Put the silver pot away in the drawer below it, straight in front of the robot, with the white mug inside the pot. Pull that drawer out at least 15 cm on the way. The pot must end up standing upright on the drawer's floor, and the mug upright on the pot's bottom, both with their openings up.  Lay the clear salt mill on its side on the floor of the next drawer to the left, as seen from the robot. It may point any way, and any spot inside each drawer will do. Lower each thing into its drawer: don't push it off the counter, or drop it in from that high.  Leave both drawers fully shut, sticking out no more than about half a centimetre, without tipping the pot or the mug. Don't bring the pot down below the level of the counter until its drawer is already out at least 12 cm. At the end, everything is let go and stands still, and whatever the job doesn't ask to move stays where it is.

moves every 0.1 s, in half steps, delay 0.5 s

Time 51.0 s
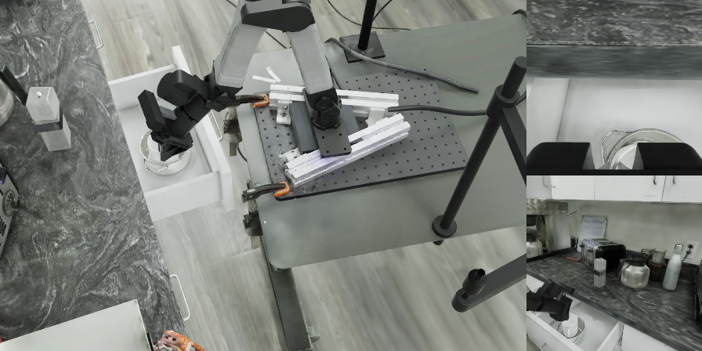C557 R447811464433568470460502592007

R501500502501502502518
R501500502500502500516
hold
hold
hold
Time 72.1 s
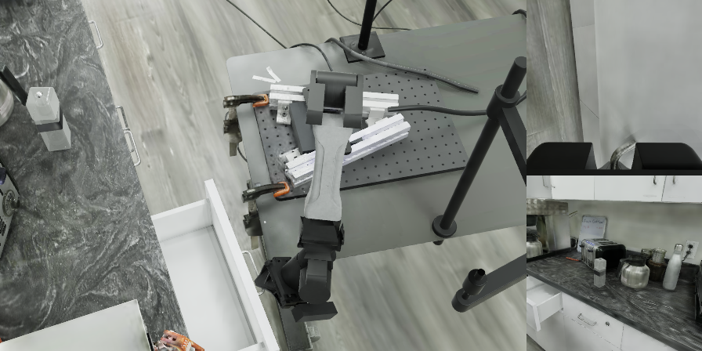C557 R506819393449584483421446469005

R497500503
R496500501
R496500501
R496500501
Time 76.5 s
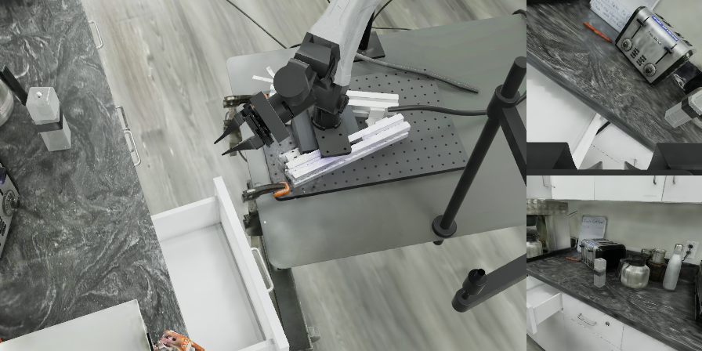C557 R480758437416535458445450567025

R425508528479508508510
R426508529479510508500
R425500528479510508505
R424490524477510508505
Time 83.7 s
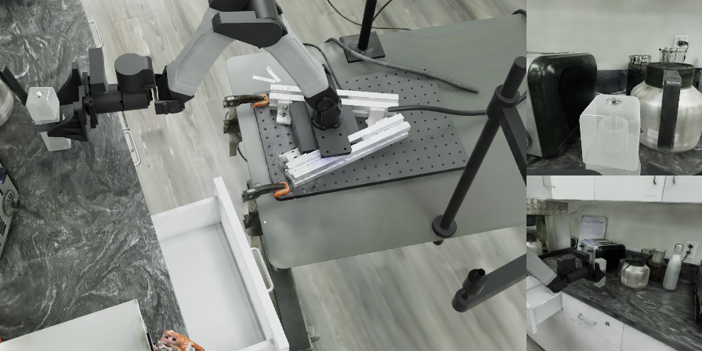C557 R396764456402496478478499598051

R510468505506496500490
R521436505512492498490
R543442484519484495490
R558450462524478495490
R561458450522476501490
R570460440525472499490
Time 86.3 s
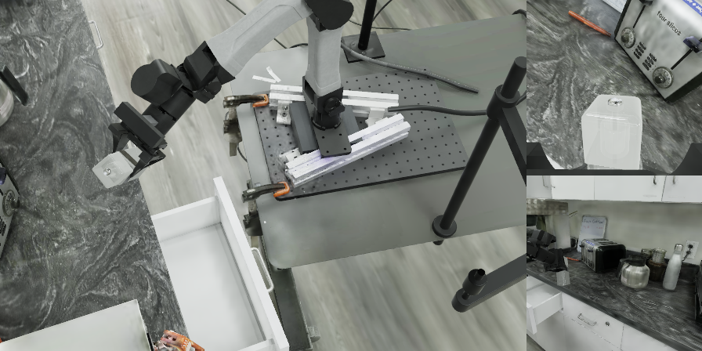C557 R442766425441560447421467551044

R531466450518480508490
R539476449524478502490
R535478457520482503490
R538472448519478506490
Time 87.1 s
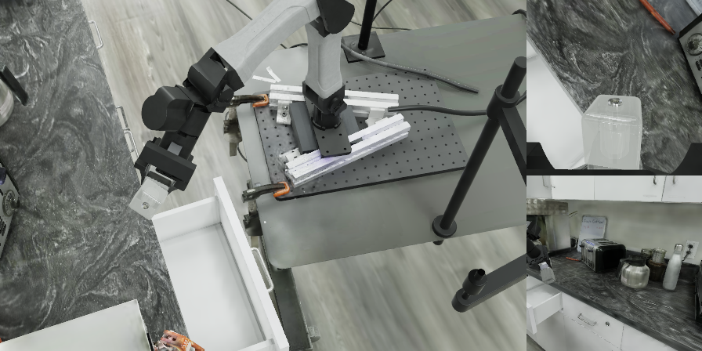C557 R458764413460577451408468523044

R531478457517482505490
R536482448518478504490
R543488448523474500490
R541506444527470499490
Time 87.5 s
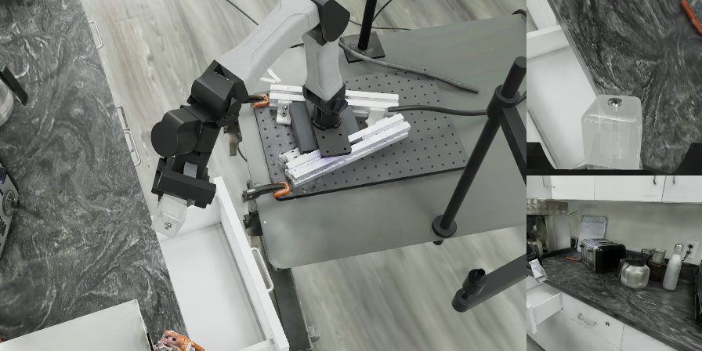C557 R467764407470585457405471508044

R540524441528466496490
R524544451528468494490
R515556458526468495490
R505542468516474498490
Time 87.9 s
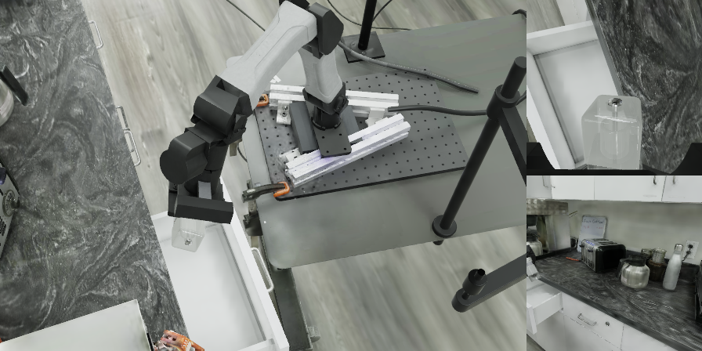C557 R475764401481592467403477493044

R502540471511478500490
R502536470504482500490
R502536470503484501490
R504536471503486501490
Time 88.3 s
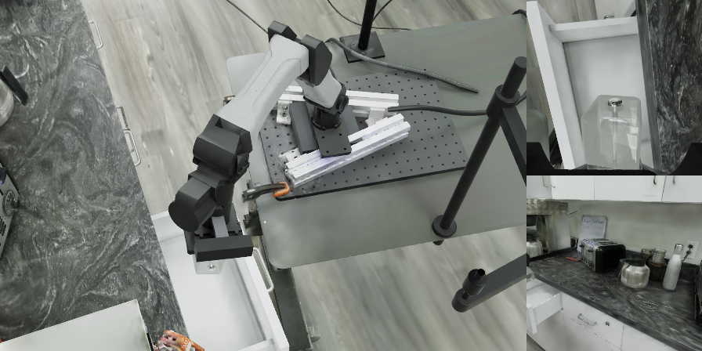C557 R481773394493598482404489474044

R503520473499488503490
R501510478497492503490
R496504484496494506490
R496506489498496505490
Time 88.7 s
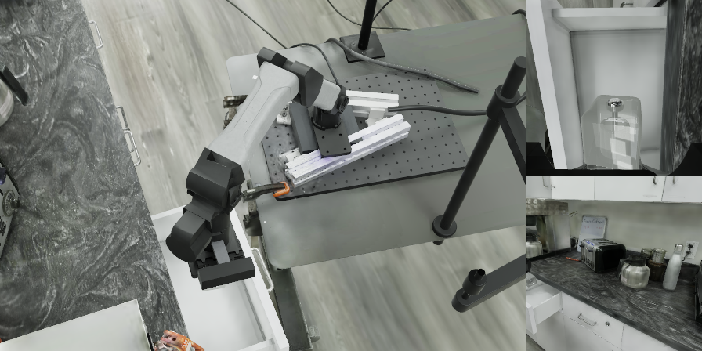C557 R481782392498599490406495467044

R499512496
R499516503
R500520506503498501490
R502524512
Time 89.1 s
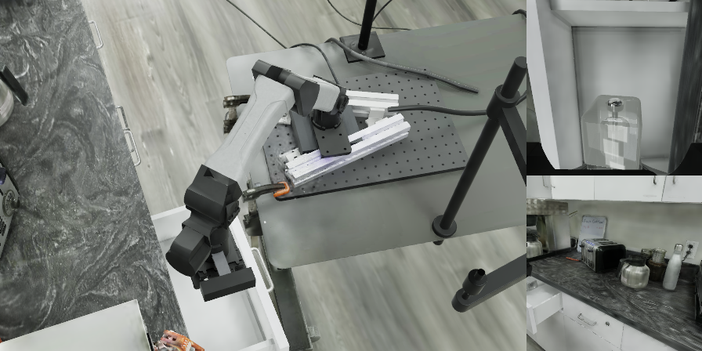C557 R480786391499600491407496464044

R501520508
R501516508
R500510506
R500508506
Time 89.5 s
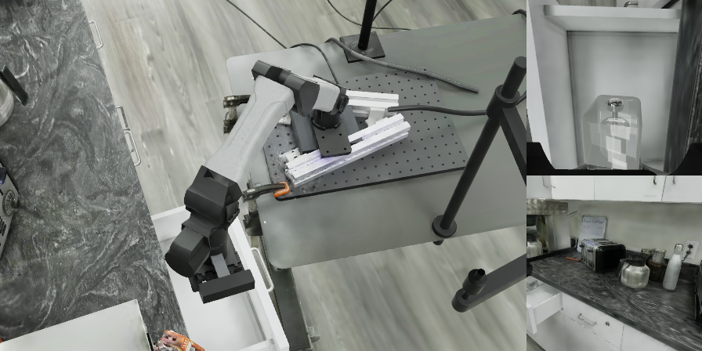C557 R480788390498599490407495464044

R500508506
R500508506
R500504506
hold
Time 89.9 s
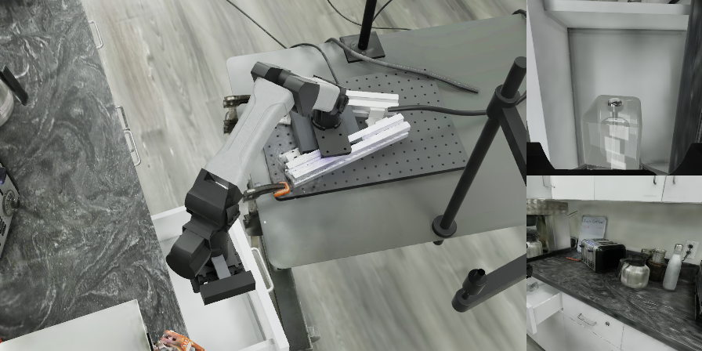C557 R480789391499599490407495463044

hold
R497496499
R498494501
R498494501
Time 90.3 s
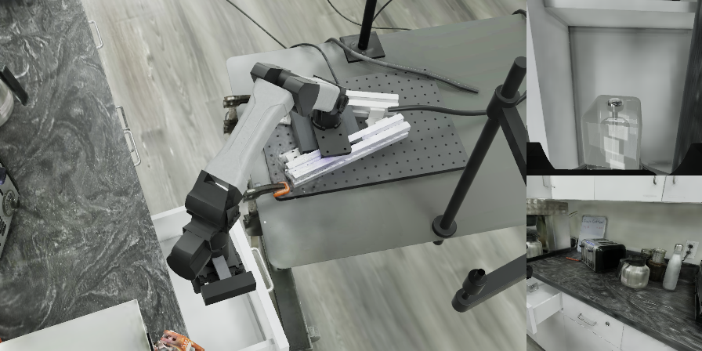C557 R480790391499600491407496463044

R498494501
R497494499
R497494499
R497494499
R499494498
R499494498
R499496498
R499496498
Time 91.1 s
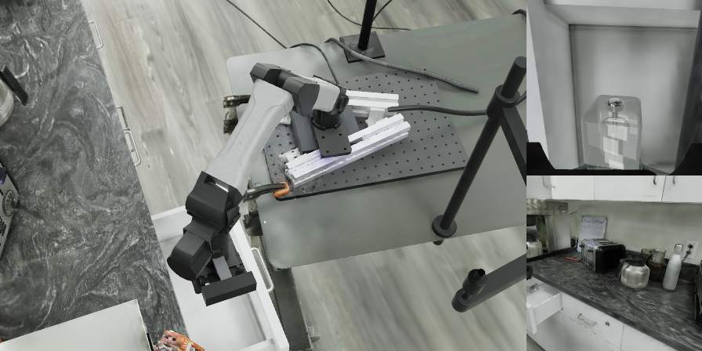C557 R480791391499600491407496462044

R499496498
R499496498
R499496498
R499496498
R499496498
R499496498
R500522500502502499490
R499548503
R498576505505502496490
R502600518511502494490
R502590518510502492490
R503604525512502491490
R503604525512502491490
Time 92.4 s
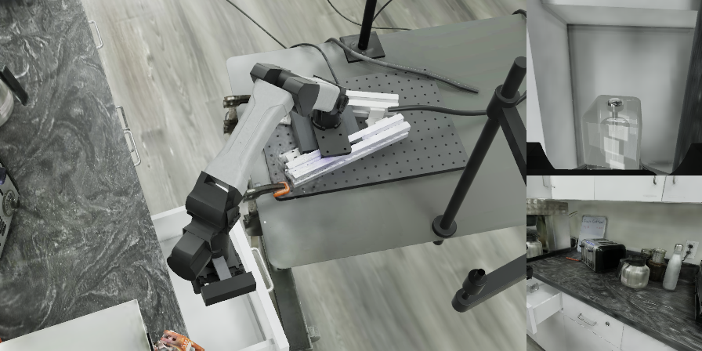C557 R479793390497599488408492463044

R504602522512502491490
R509594524512502491490
R508586523512502491490
R508576523510502492490
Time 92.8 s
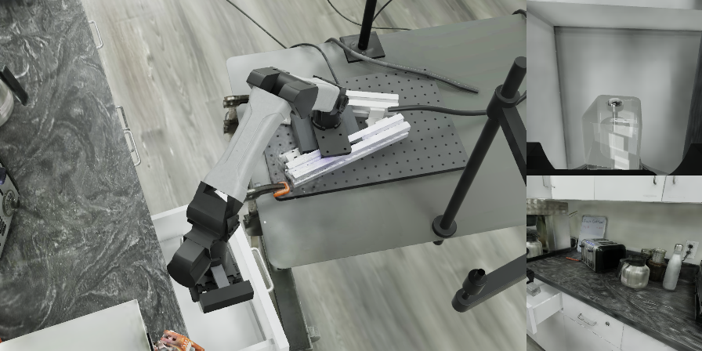C557 R478800390496599488407492463044

R508568521510502492490
R510564522510502492490
R510560522510500492490
R513556517508500493490
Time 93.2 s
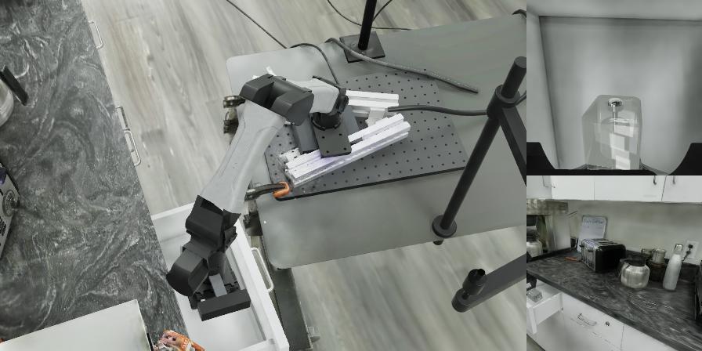C557 R477810390496599488407492464044

R516554513508498493490
R519554510509498495490
R519554512509498495490
R520552514511498494490
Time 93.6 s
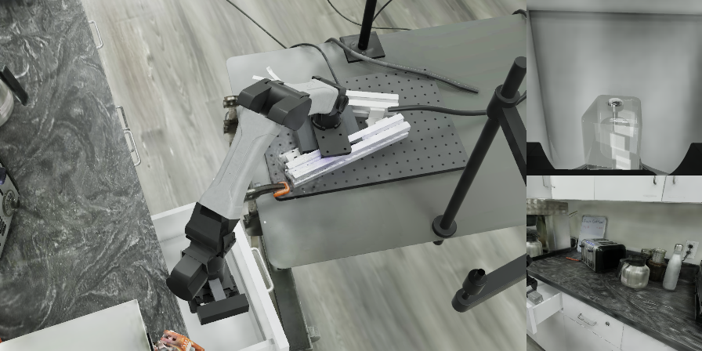C557 R476814390496599488407492465044

R520548518510498492490
R518546519510498492490
R517544517511498494490
R517542517511498494490
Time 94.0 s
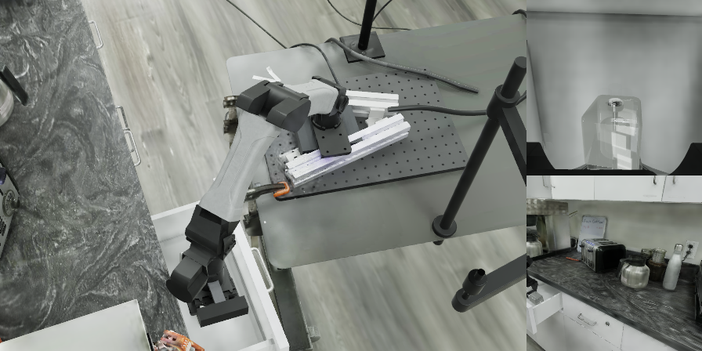C557 R476815389495599487407491465044

R516538515509498495490
R512522510505498496490
R506506500
R502498493
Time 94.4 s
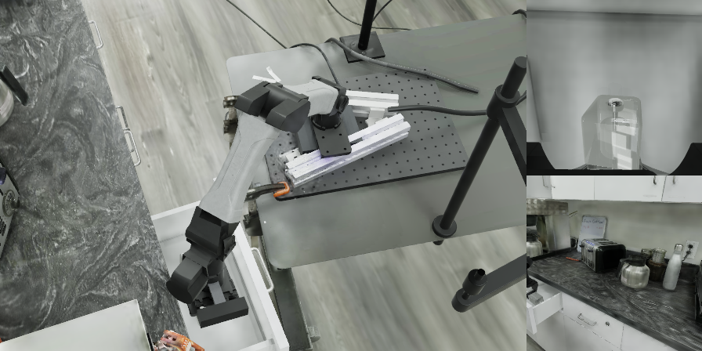C557 R476817389496599488407492465044

R502496493
R500496494
R500496496
R499496496
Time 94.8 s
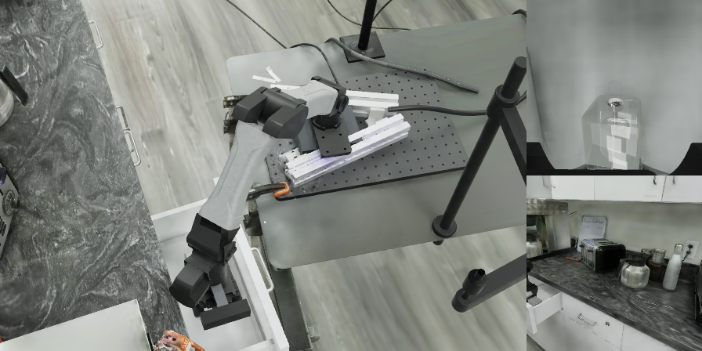C557 R478821392498600492407496464044

R499496496
R499496496
R499496496
R499496496
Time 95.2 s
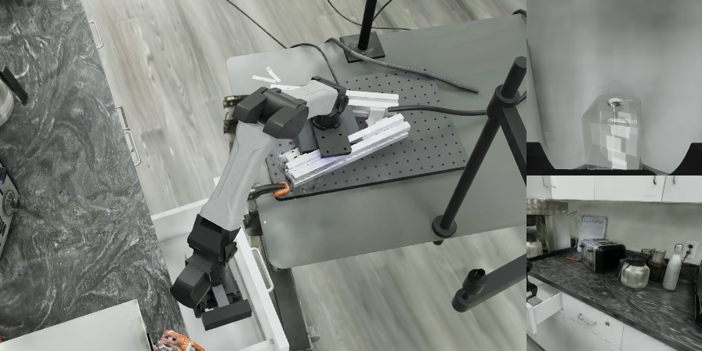C557 R478821392499600491407496464044

R499496496
R499496496
R499496496
R499496496
R499496496
R499496496
R499496496
R499496496
R499496496498500501515
R499498498500500500515
R499498498500500500511
hold
R504502505
R504504505
R502504506
R498472494498500501500
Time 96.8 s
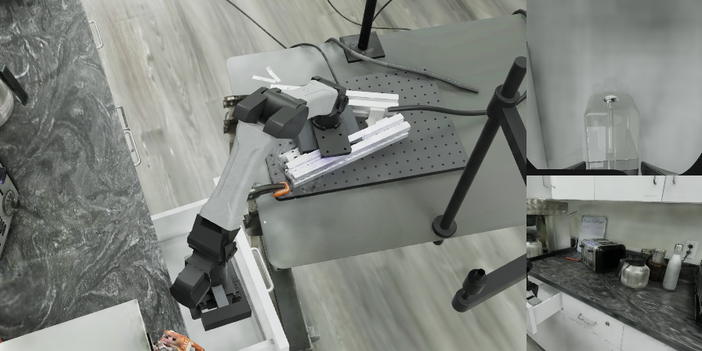C557 R477821391498600490407495464058

R492442484496500501500
R492416479493500505500
R494402477489500506500
R503376486489500506500
R507354491491500505500
R500338489489502517487
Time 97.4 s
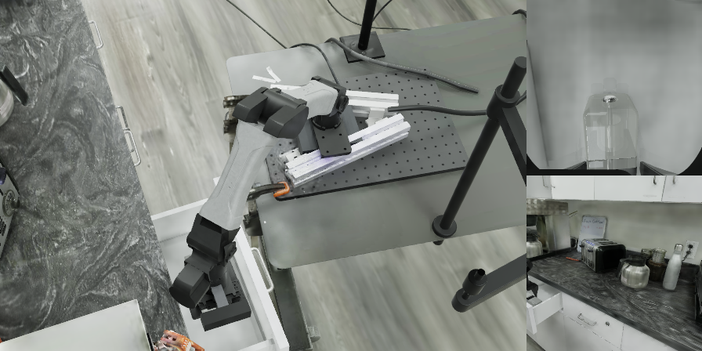C557 R478818391499600493407497463058

R491334488486504526487
R519364495488506536484
R548394502489508540487
R574444511496510536485
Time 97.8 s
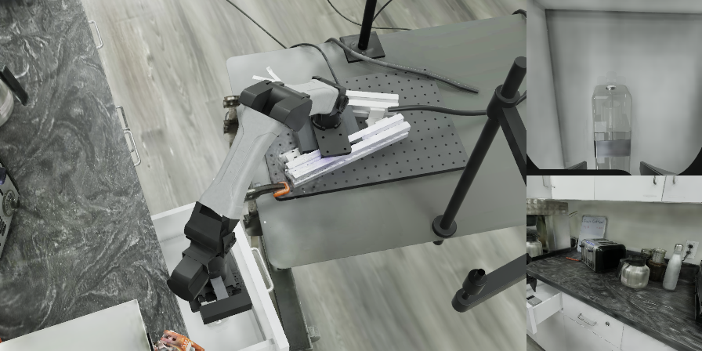C557 R480801392500600493407497462052

R581484513500512528493
R576508517501514525500
R546508520501514519500
R545500518499514520492
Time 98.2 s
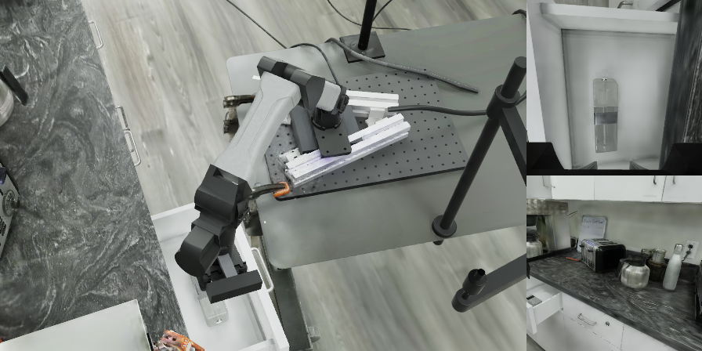C557 R485780388484597485410479462025

R553494510493514522492
R565494510492514524500
R552496509494512517500
R541518513495512517500
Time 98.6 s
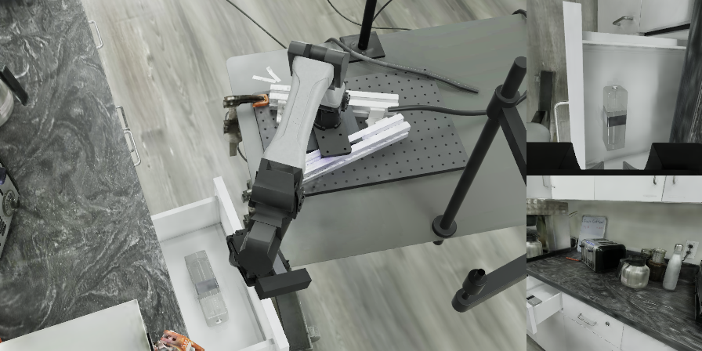C557 R499782388474595485413470461016

R533538514496512518500
R537556519501512519500
R536548517502510516500
R518566515503510514494
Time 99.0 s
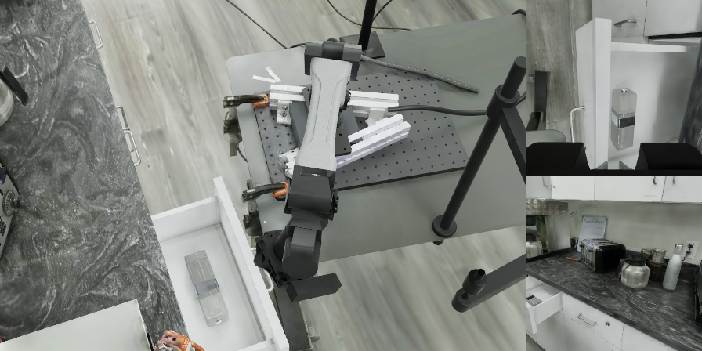C557 R509782387466593484416462462012

R501590519503510514494
R493604526509510512500
R495588532512508509505
R483566523509506507496
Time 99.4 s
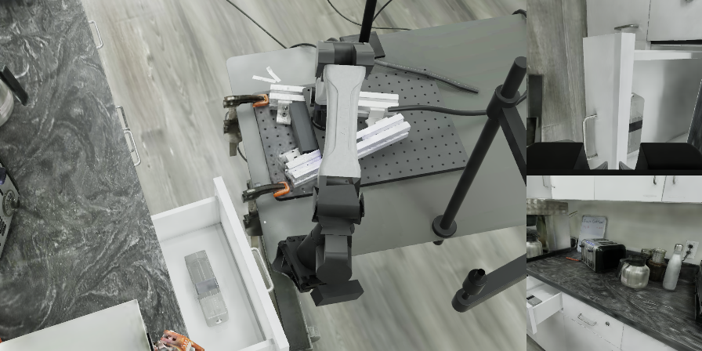C557 R517787386459589480418454466008

R470548517505506507500
R464544518507506506500
R462546525510506505500
R461544527512506504500
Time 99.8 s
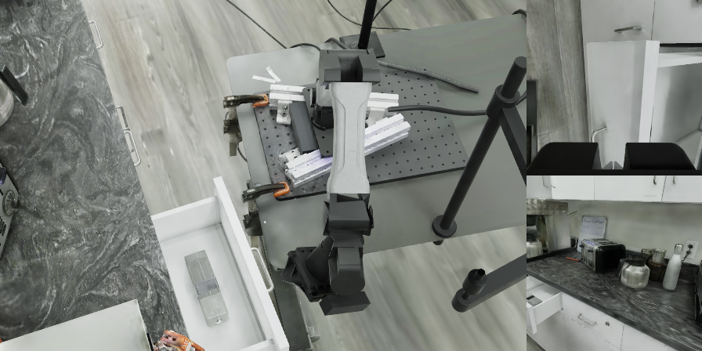C557 R517798386455587482419451468001

R465540526510506505500
R473534525510504505500
R477530519510502503500
R478528515507502502500
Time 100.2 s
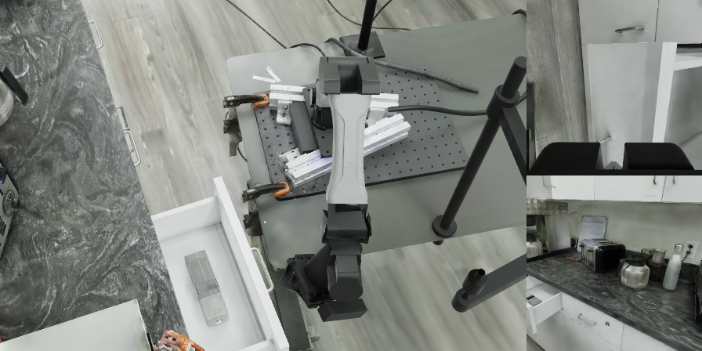C557 R515802385454586480419450469000

R477526508506500500500
R479522506
R483522506
R487520505
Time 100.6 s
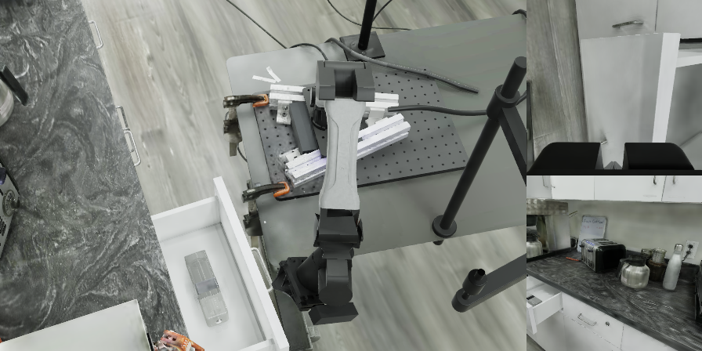C557 R512804385453586481419449469000

R491518503
R490516502
R491516503
R491516503
